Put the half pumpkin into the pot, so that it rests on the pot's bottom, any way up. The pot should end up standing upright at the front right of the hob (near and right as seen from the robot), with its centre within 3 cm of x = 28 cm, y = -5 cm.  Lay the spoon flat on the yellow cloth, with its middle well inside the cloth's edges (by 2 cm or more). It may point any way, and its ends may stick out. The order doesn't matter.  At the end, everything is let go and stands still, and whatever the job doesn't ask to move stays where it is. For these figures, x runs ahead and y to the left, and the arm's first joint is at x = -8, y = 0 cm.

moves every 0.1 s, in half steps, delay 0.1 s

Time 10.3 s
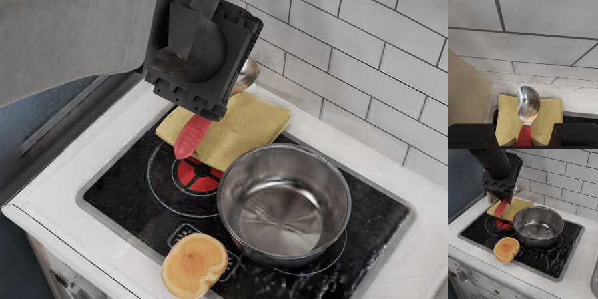C555 R497641362530581551586500448017

R503532493492504503490
R501530492492504503490
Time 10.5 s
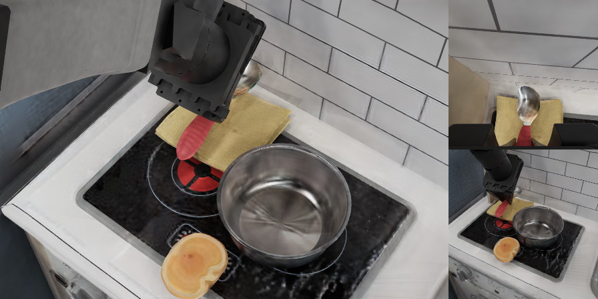C555 R498642362530581550586500448017

R499528492492504503490
R499528492492504503490
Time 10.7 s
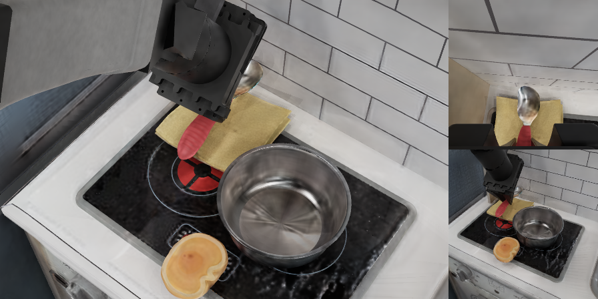C555 R498642362530581550585500448017

R499530492492504503490
R499528490492504503490
